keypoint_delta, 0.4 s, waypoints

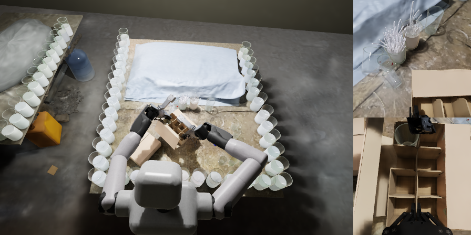R 82 1195 591, -33 88 35, 72 -1 69, 1. L -19 1196 742, 42 82 39, 69 -1 -73, 1. Camera 1320, 2 85 52, 100 -2 0

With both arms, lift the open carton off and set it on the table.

R517514506502499504496500498 L516513505495502504501501498
